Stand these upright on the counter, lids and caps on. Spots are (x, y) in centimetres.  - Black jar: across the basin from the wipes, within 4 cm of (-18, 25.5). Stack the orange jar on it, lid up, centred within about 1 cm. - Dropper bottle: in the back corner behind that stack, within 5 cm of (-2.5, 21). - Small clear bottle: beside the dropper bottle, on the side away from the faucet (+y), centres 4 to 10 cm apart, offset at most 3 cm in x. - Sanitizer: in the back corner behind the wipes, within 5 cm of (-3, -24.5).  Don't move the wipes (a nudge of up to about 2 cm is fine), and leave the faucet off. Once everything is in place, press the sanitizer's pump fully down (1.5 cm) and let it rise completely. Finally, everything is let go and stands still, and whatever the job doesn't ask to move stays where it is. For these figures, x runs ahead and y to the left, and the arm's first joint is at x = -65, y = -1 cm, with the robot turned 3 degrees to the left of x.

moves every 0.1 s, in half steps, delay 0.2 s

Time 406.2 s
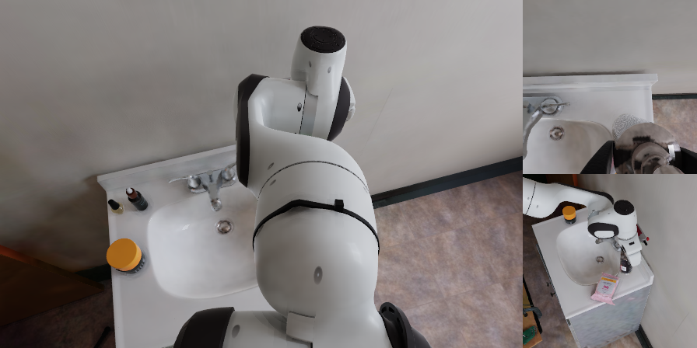C562 R520675366498600510597500522062e506579245

R517560527
R516534523503494500490
R516514518503494500490
R514500517503494500490
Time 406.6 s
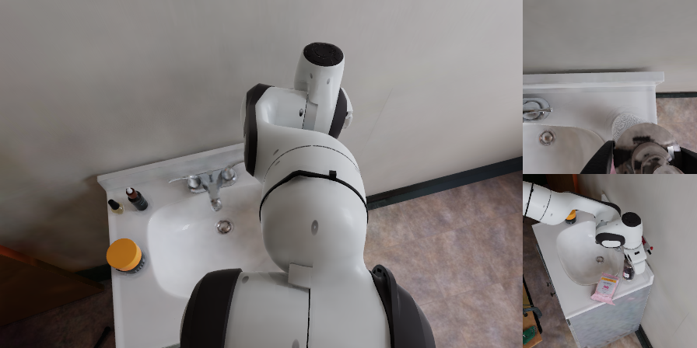C562 R521688369498600507597501523062e507584254

R514496517504496499490
R514496517504496499490
R515498514504496499490
R514500512
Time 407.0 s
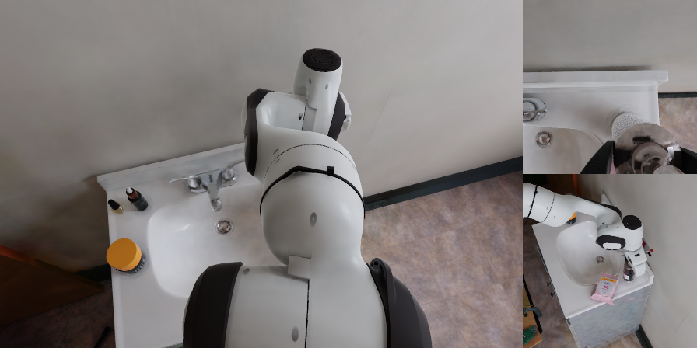C562 R522691370498600506597500523062e507585255

R514502512
R513502511
R513502511
R513498508
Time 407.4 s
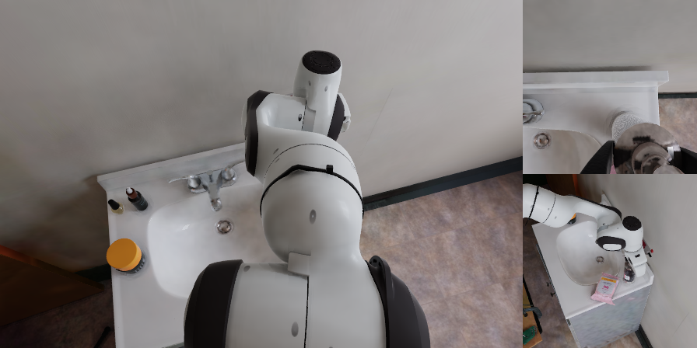C562 R522693370498600507597500523062e507586256

R513494508
R513492508503496500490
R513490508503496500490
R513490508503496500490
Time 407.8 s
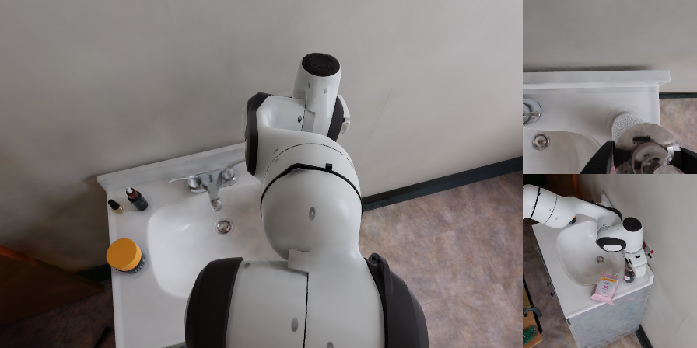C562 R522694370498600507597500523062e507586257

R513490508503496500490
R510490507
R507490507
R502492506
R498494504
R496498501
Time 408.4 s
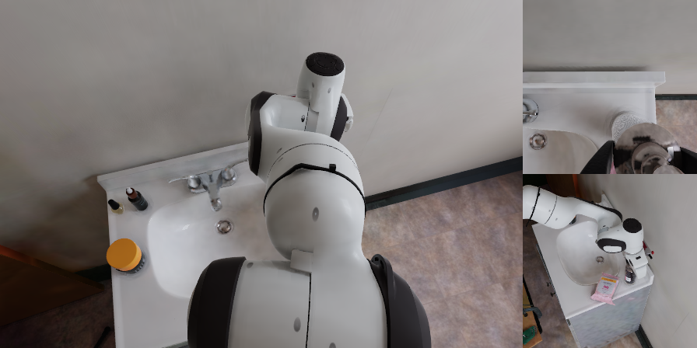C562 R524694371498600508597500525062e508586257

hold
hold
hold
hold
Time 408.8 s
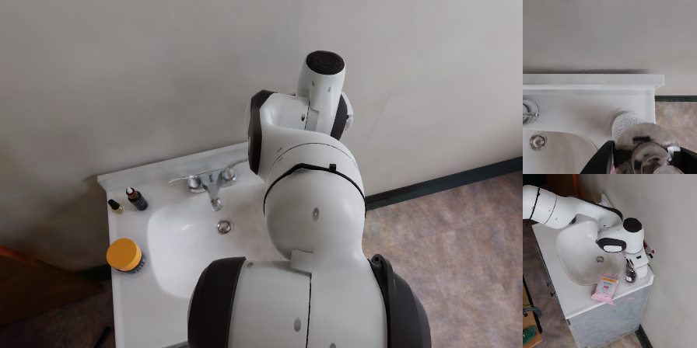C562 R523693372498600508597500525062e508586257

hold
R500504497
R500508497
R500508497500500500523
R499506498500500500523
R499506498500500500519
R499508496
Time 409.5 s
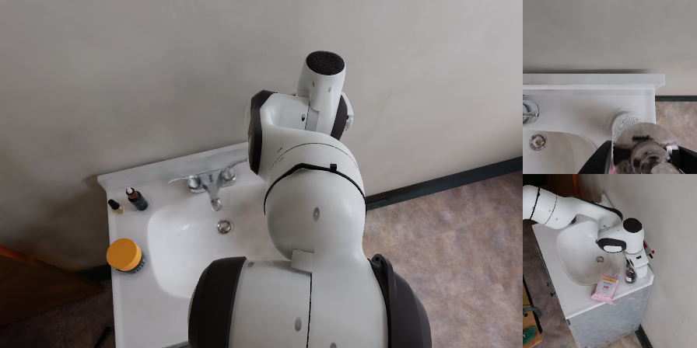C562 R523693372498600508597500525074e508586257

R498510494
R500510493
R500510493
R500488493
R501466494
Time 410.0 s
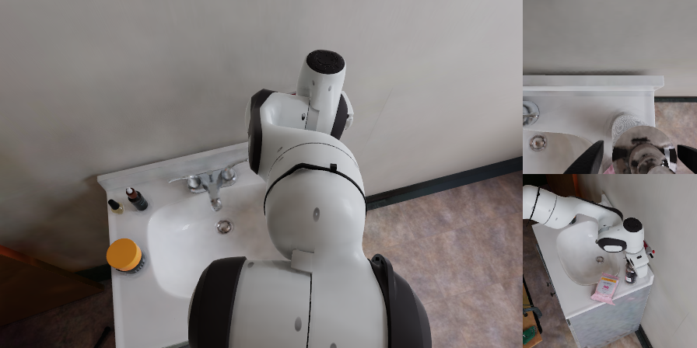C562 R523693372498600509597500525084e508586257

R500416493
R502372489
R502358489504508502500
R503364488508516501500
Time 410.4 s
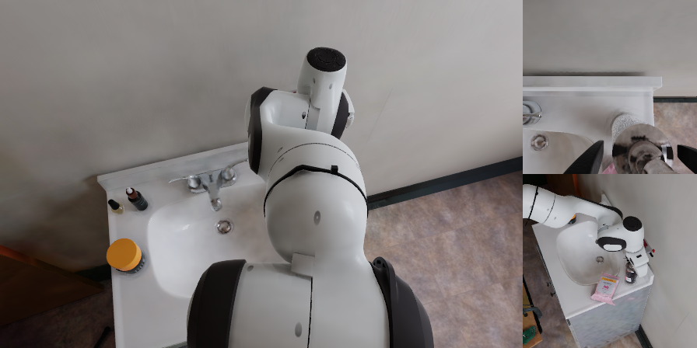C562 R523689372498600509597500525084e508585255

R503400490515530504500
R501434494521542505500
R500472500520542503460
R499496506518536502460
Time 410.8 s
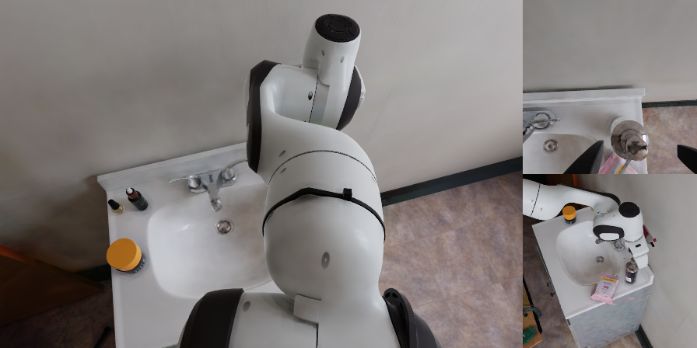C562 R524669373497599516598500518084e507580247

R500506503513524501460
R497506500507516500460
R498500497504510499463
R499496496503506498480
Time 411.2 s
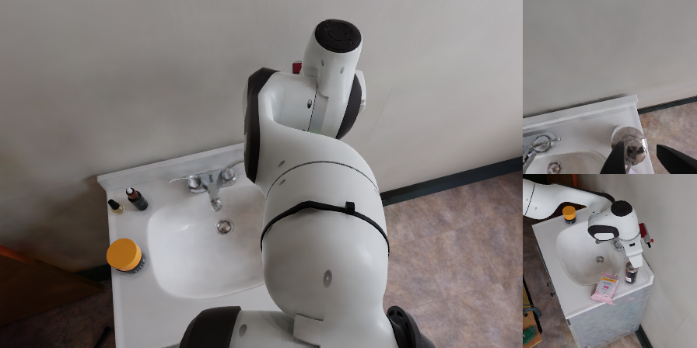C562 R524667374498597524600501503029e507578244

R499494496503506498500
R499494496
R501496494
R502498496
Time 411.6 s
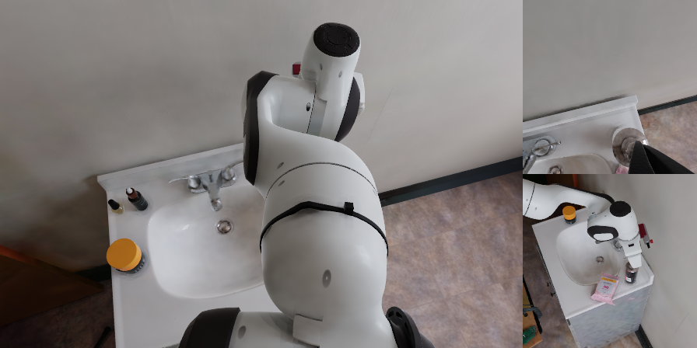C562 R523668374499597525600501501000e507578244

R505500497
R504500499
R504502502
R502500503
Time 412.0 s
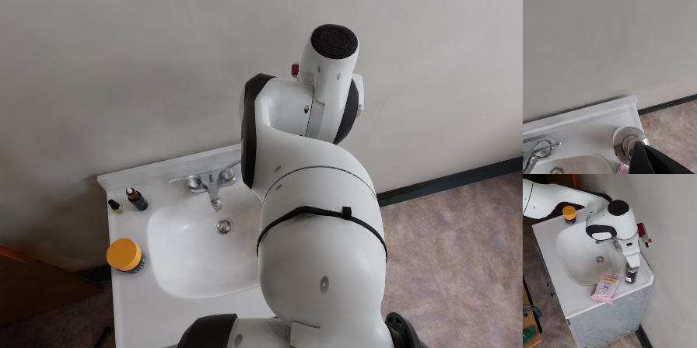C562 R523667373500597526600501499000e506577242

hold
hold
R501508502
R500516500
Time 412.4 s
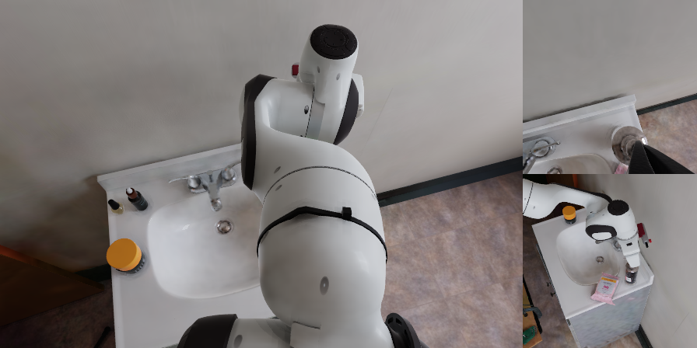C562 R524667373500597526600500499000e506577242

R502526499
R500532497
R499534498
R500534500
R498534501
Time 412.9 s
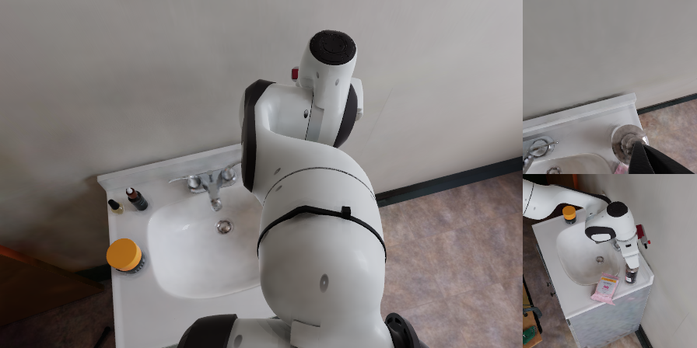C562 R524670372500597526600500499000e506577242

R498536501
R500540500
R499546498
R499542498
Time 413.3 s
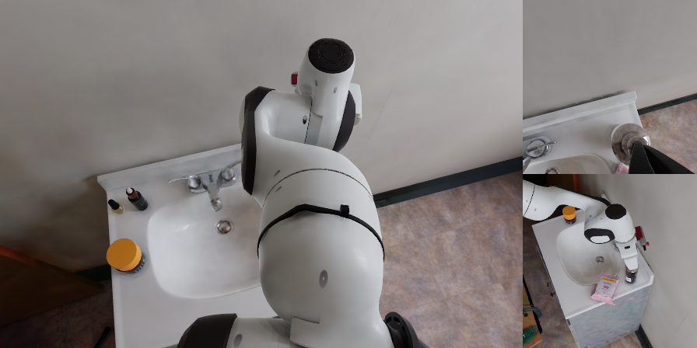C562 R524672372501596527600500499000e506577242

R499536498
R498530501
R498524501
R500522503
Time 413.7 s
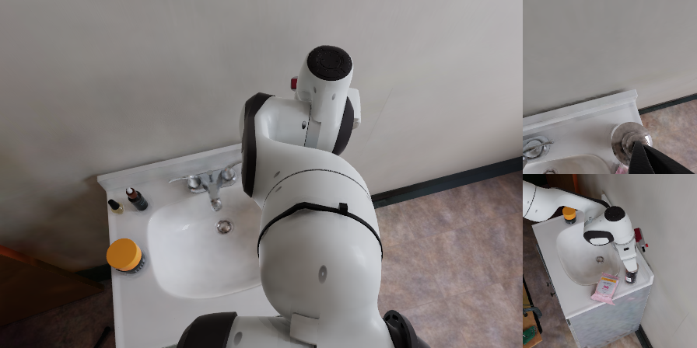C562 R524675371501596527600499499000e506577243

R498522504
R498522504
R498522504
R498506504
R498492504
R498462501
R498432501
R496412473497498502540
R493400446497498502540
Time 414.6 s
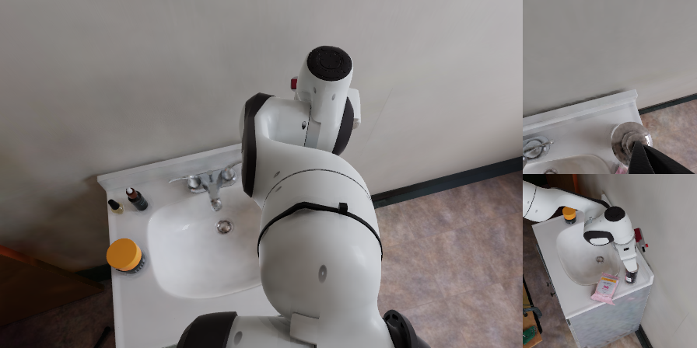C562 R524674372501596527600499499000e506577242

R492406413496498501540
R491418388496498501540
R491438388496500501539
R493456397496500501523
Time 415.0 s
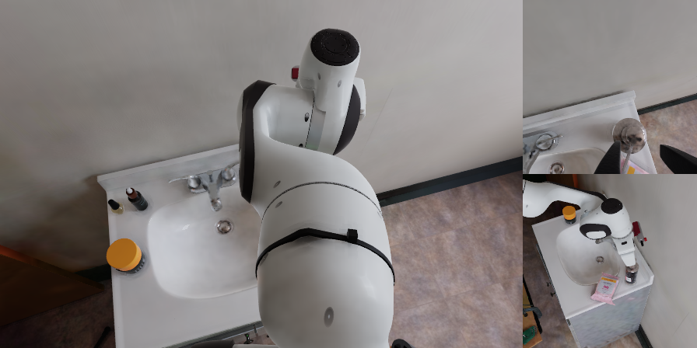C562 R523663367500596527600500499053e506574236

R495470425497500500507
R498480450
R501486470
R502488482
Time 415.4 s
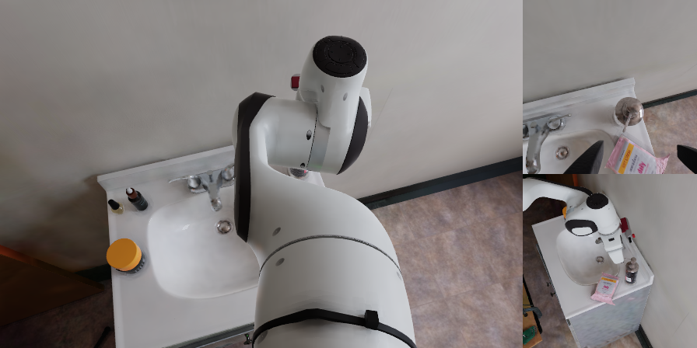C562 R522658356500596527600500500084e506570224

R501488487
R502486489
R500488490
R500490493
